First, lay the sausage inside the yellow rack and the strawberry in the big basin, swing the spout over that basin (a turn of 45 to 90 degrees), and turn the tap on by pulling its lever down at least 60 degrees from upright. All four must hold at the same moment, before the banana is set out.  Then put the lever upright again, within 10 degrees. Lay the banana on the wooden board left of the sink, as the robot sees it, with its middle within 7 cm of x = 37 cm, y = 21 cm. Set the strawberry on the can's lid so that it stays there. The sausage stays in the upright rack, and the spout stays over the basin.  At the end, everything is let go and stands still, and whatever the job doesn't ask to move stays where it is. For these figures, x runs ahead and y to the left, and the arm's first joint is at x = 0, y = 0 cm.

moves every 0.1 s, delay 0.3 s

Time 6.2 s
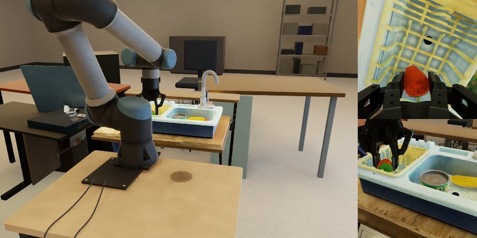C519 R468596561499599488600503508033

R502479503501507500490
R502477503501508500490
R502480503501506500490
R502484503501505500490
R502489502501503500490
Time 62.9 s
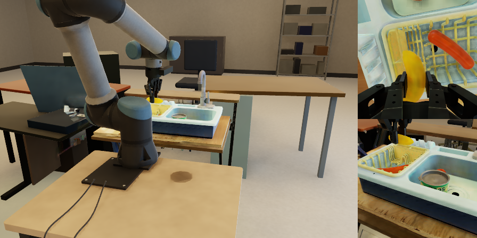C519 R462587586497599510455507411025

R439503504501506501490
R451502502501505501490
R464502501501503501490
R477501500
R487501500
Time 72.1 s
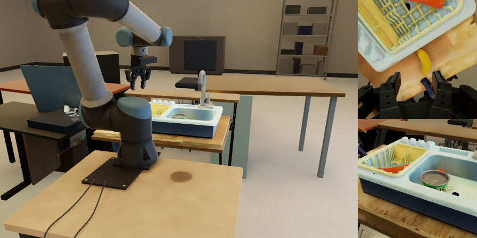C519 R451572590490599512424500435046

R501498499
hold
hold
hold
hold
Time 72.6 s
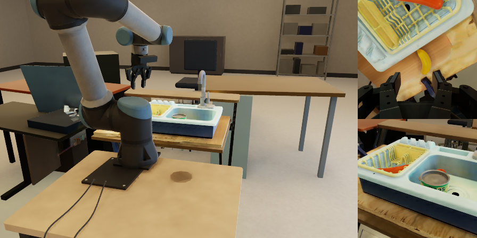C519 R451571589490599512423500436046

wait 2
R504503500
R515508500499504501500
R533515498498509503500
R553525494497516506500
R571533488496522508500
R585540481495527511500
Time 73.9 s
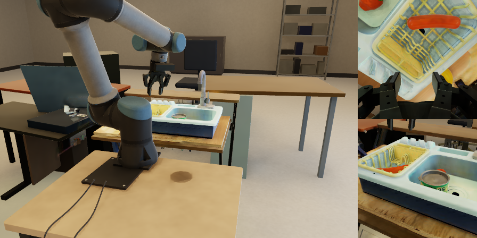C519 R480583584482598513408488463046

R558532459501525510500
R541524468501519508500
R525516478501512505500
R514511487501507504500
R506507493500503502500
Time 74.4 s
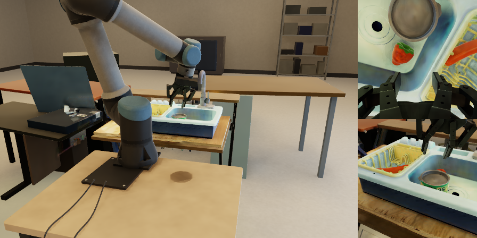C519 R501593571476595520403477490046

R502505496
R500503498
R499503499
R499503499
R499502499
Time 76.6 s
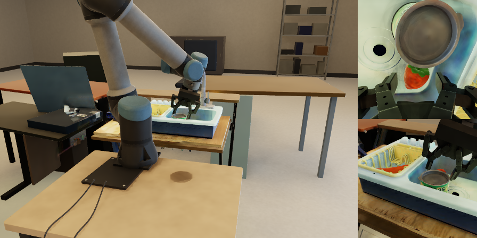C519 R501605571473594523404472503055

R498502502500500501460
R498501501500500501460
R499500501500500501460
hold
R500499501500500500460
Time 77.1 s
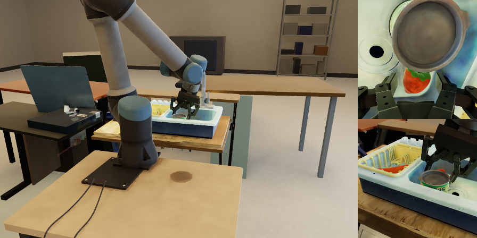C519 R501606571473594523404472503055

R500499501500500500465
R500499501500500500466
R501499500500500500467
R501499500500500499467
hold
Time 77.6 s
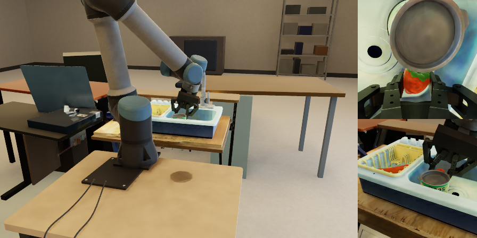C519 R501606572473594522404471503034

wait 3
R502495498
R503489497
R503489497
R504485496
R505482496
R505484496
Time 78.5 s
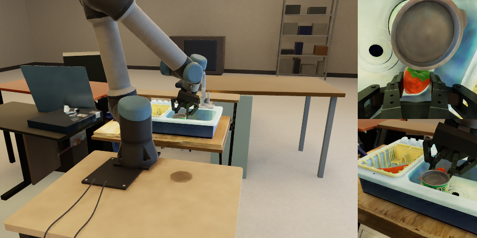C519 R501604571473594522404472503034

R505482496
R505481495
R504484496
R503482495499499499490
R503481495
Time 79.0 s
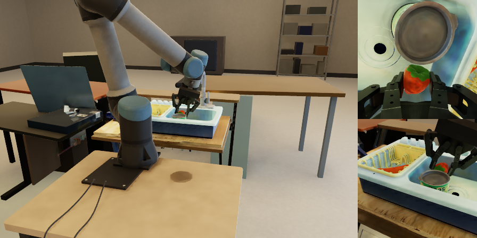C519 R502599570473594522404472503034

R502483496499499498490
R502481496
R502480495499499497490
R502483496
R501488497
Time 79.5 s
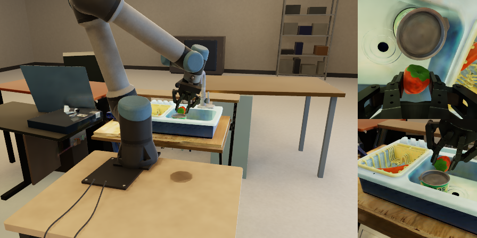C519 R503594569475594521404473503034

R501492498
R501496499
R501498499
hold
hold
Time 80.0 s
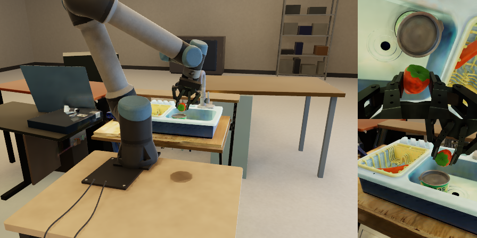C519 R503591568476595521403475502034

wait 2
R499497495500501499490
R498495489499501498490
R497495489
R496495485498500497490
R495496483498500496490
R495498485498500497490
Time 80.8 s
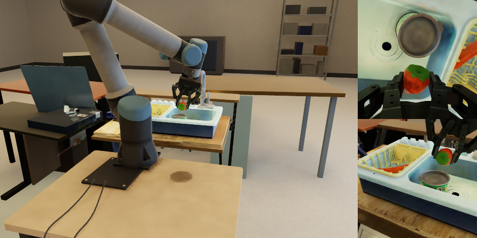C519 R503589566478595520403477503034

R494498483498500496490
R494499481498500496490
R494500484498500496490
R494501482498500496490
R494502481497500495490
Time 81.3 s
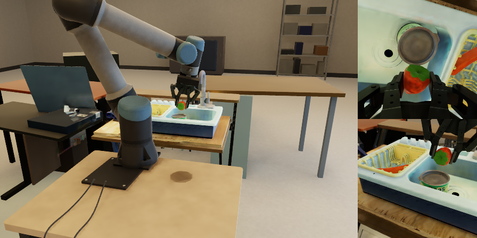C519 R502588561482597519402481503034

R495502484498500496490
R494504483498500496490
R493506482498500496490
R493512486498500497490
R494518491
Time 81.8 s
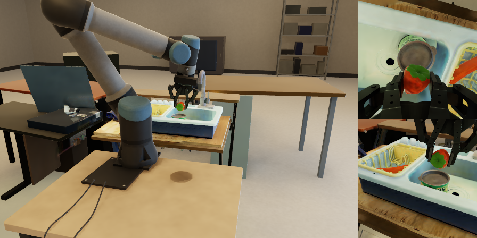C519 R501588556487598517401486503034

R495517495
R496515498
R497513499
R497509500
R497507500
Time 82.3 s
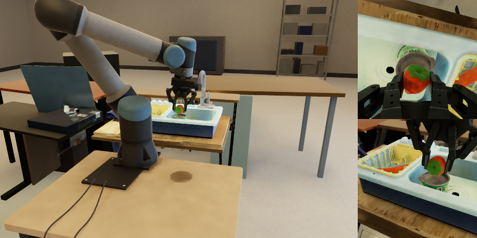C519 R500591554490598515401489503034

R497505500
R497504500
R497504500500500500514
R498503500500500500514
R498503500500500500514
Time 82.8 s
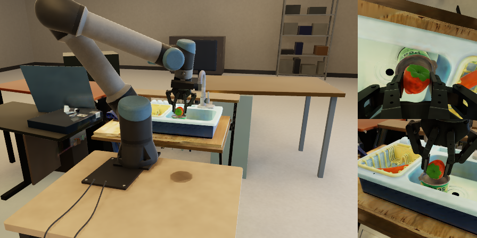C519 R500592554490598515401489503034

R499501500500500500514
R500500500500500500514
hold
hold
hold
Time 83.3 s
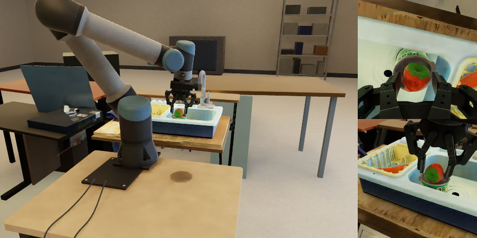C519 R499593554490598515401489503048

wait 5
R501494499
R502488499
R502487498
R502483498500500500508
R502481497500500500508
R502482497500500500508
R502481497500501500523
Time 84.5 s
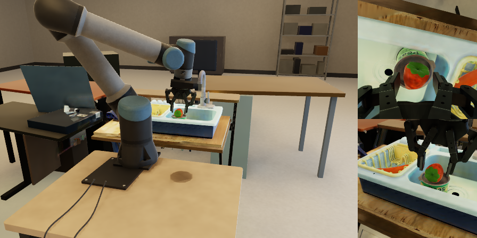C519 R500590553489598515401489503048

R502479497500501500519
R502482497500500500515
R502481497500500500530
R503480497500500499522
R502482497500500499515
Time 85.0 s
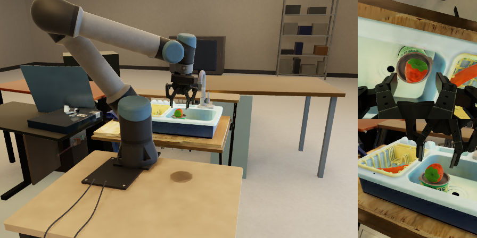C519 R500585553489598515401488504063

R502486498500500499515
R501491498500500500507
R501495499
R501497499
R500499500
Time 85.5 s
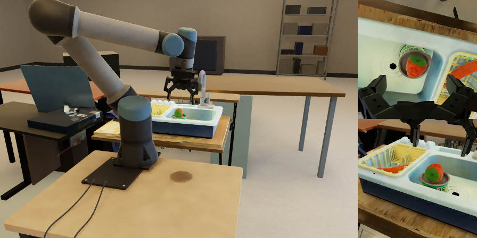C519 R501580552489598515401488503085

hold
hold
hold
hold
hold
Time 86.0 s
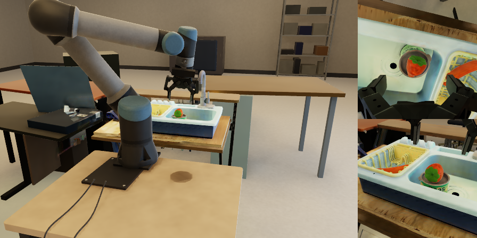C519 R501579552489598515401488503085

hold
hold
hold
hold
hold
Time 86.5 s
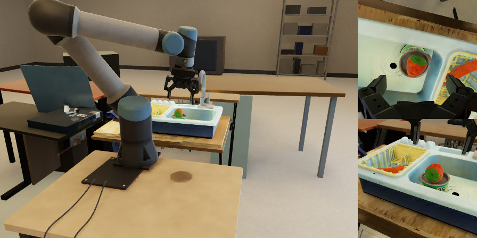C519 R501579552489598515401488504085

hold
hold
hold
hold
hold
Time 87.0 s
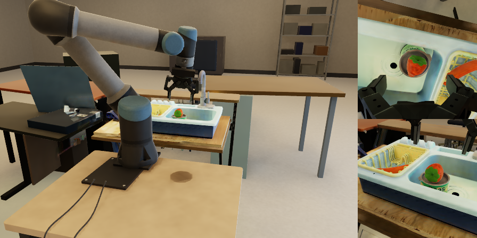C519 R501579552489598515401488504085

done
